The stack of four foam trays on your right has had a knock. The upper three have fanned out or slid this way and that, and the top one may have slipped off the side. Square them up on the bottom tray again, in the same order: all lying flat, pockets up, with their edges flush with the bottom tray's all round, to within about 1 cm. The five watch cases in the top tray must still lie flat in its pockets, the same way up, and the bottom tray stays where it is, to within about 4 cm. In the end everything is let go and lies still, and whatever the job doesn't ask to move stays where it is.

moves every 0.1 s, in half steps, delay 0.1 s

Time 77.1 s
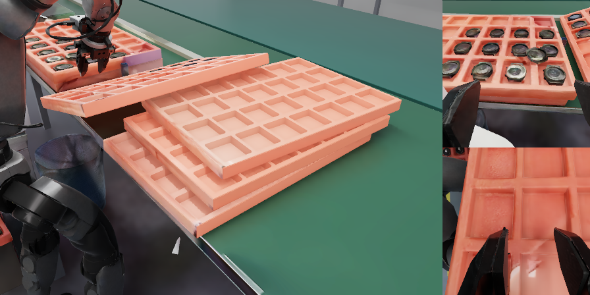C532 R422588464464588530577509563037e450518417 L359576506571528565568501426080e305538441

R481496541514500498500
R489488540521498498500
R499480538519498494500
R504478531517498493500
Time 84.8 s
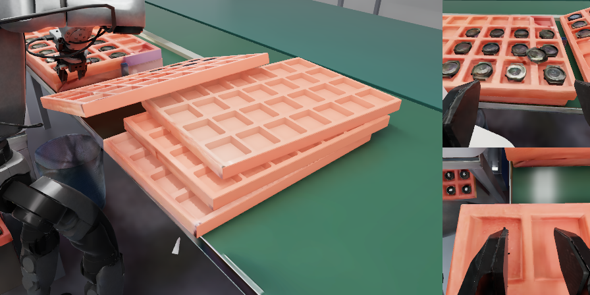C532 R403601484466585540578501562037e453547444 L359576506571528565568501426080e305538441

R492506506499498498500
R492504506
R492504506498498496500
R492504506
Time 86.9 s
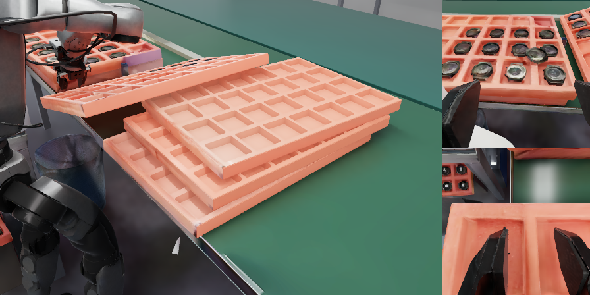C532 R402606484468586539578500563037e452552445 L359576506571528565568501426080e305538441

R504510498
R501510497
R503510497
R504510498
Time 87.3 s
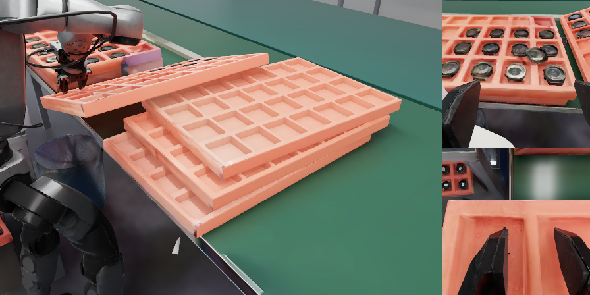C532 R402608483468586539578500563037e452553444 L359576506571528565568501426080e305538441

R502508499
R502506499
hold
hold
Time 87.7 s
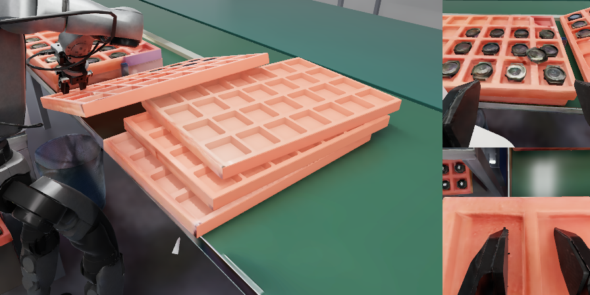C532 R402609483468586539578500563037e452553444 L359576506571528565568501426080e305538441

hold
hold
R500500500500500500463
R500500500500500500463
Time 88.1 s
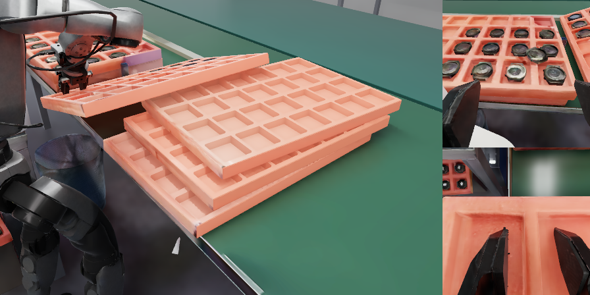C532 R402609483468586539578500563023e452553444 L359576506571528565568501426080e305538441

R500500500500500500478
R499500498500500500491
R499500498500500500491
R499500498500500500491
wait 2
R499488498503500503491
R500476500507500506491
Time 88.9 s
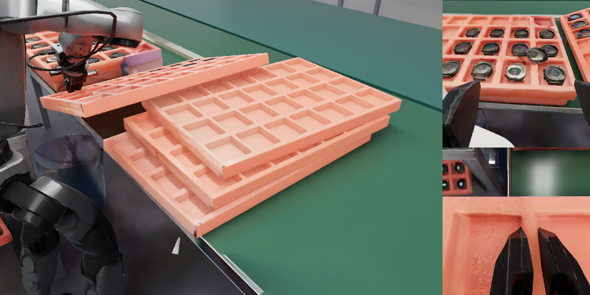C532 R402609483468586540578500563010e452553443 L359576506571528565568501426080e305538441

R500478500507500506491
R503474503509500507491
R507468506511500506491
R508464509514502507491
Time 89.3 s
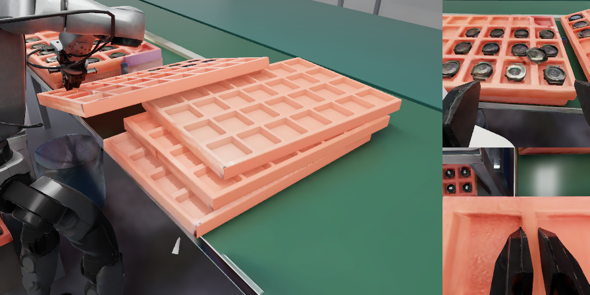C532 R402605481463584541577503563010e454552440 L359576506571528565568501426080e305538441

R511464511516502506491
R515464511516502506491
R519464509516502506491
R523466508516502506491
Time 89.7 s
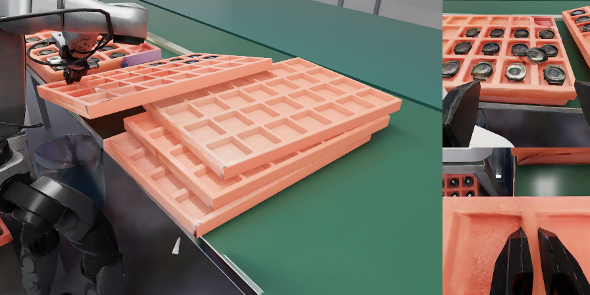C532 R404600481460579546577503563010e456549434 L359576506571528565568501426080e305538441

R525468507516502506491
R527470506515504504491
R528472505513504505491
R530476504512502503491
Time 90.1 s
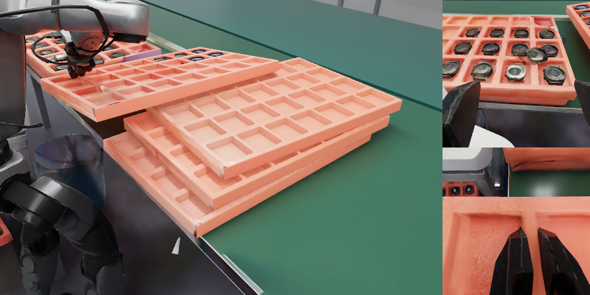C532 R407597480457575550578502563010e458546428 L359576506571528565568501426080e305538441

R535478505512502503491
R525484507510502502491
R527484506509502501491
R528488503506502499491
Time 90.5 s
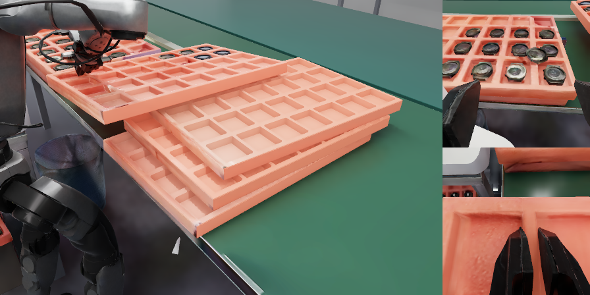C532 R412594479455572553578502562010e458543422 L359576506571528565568501426080e305538441

R534486503508504499491
R532490504508504499491
R533490506506504499491
R531492506506504499491
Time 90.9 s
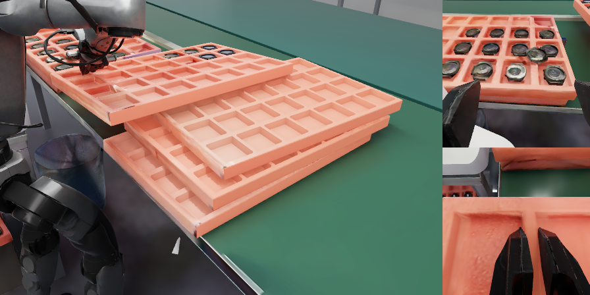C532 R415593478454570555578502563010e458541417 L359576506571528565568501426080e305538441

R529492507506504498491
R528494505506504498491
R528496503
R527496506504504498491
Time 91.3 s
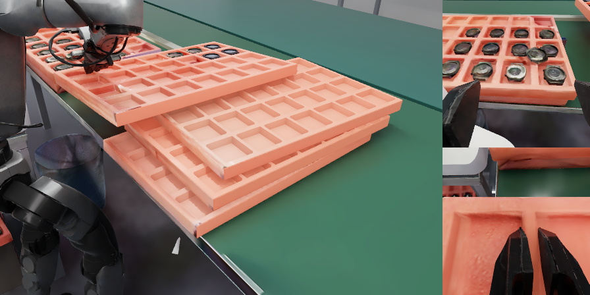C532 R418592477453569556578502563010e458539415 L359576506571528565568501426080e305538441

R524496505
R524496505503504497491
R524496505503504497491
R524498505503504497491
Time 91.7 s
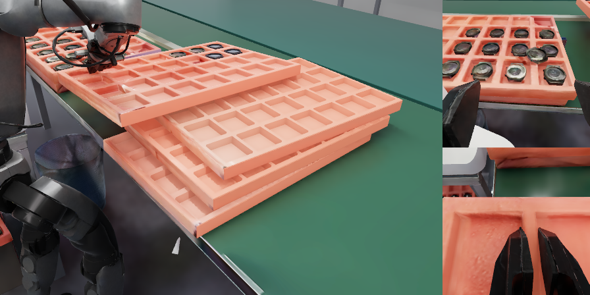C532 R420591477453569556578503563010e457538413 L359576506571528565568501426080e305538441

R524498505503504497491
R524498505503504497491
R524498505503504497491
R524498505503504497491
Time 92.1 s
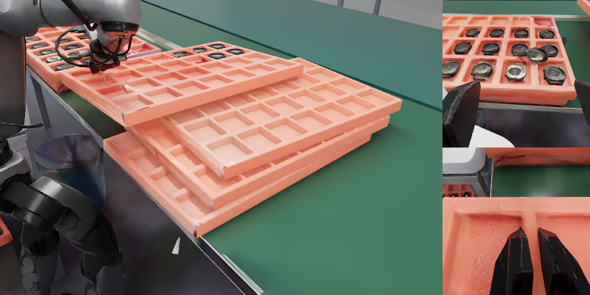C532 R422591477453568556578503563010e457538412 L359576506571528565568501426080e305538441

R525498502503506497491
R525498502503506497491
R526498504502506495491
R524500505502504495491
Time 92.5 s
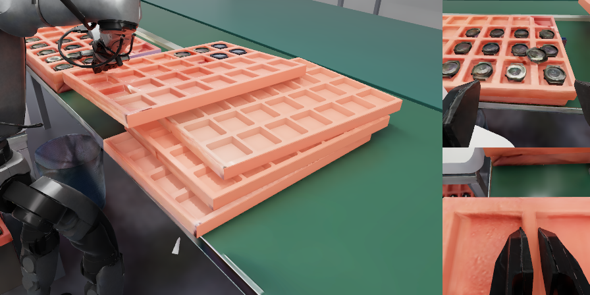C532 R423591476453568556578502562010e457537411 L359576506571528565568501426080e305538441

R521500504502504495491
R518500506503504497491
R516498506
R516498506503504497491
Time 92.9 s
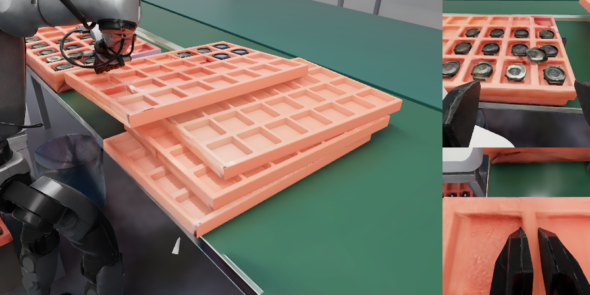C532 R424591476453568556578502562010e457537411 L359576506571528565568501426080e305538441

R513498505
R511498504
R509498505
R506498504
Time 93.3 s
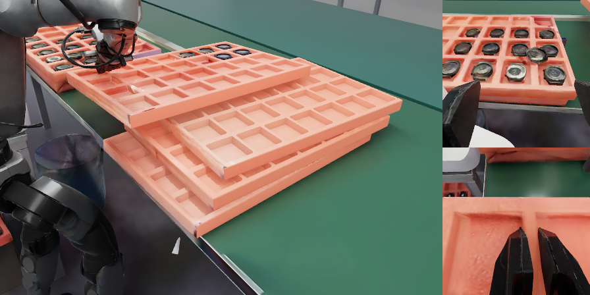C532 R425591476455568557579501561010e457537411 L359576506571528565568501426080e305538441

R503498503
hold
hold
R510498498
R522498495
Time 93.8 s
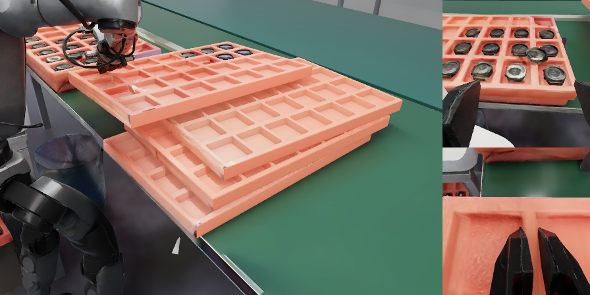C532 R426591477455568558579501561010e457536410 L359576506571528565568501426080e305538441

R532500493
R530500494500502500491
R529500492
R531500491
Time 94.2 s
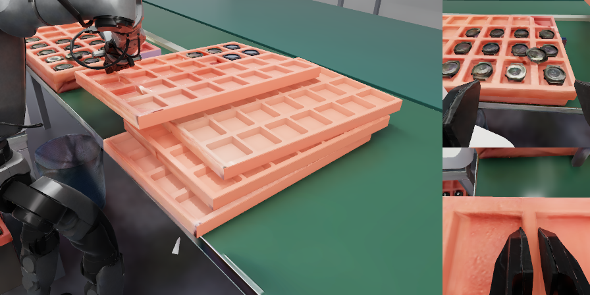C532 R431591476456568559580500560010e456535409 L359576506571528565568501426080e305538441

R533500490
R531502491
R530502489
R530500489
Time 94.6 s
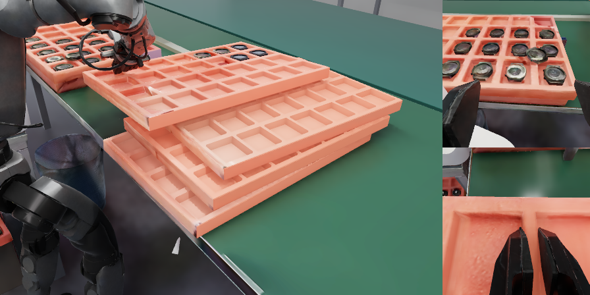C532 R437591474456568559580500560010e455534407 L359576506571528565568501426080e305538441

R535500489
R533502490498502501491
R533502490
R534502488
